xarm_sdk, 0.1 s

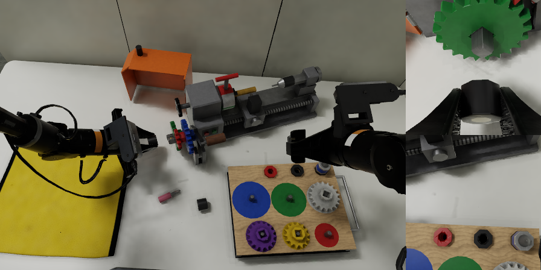R 300 -246 212, 57 14 -81, 17 -98 -5, 92. L 367 97 50, 39 -72 -57, -92 -34 -20, 24. Camera 6 -54 708, 51 3 -86, 6 -100 0
right.set_servo_cartesian([299.9, -246.0, 211.9, -176.3, -35.6, 7.6])
right.set_gripper_position(779)
left.set_servo_cartesian([366.8, 96.8, 50.3, -160.5, -52.5, -85.4])
left.set_gripper_position(208)

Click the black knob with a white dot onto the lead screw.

right.set_servo_cartesian([299.8, -246.0, 211.7, -176.3, -35.6, 7.6])
right.set_gripper_position(789)
left.set_servo_cartesian([366.0, 87.6, 56.3, -159.6, -53.3, -86.7])
left.set_gripper_position(0)
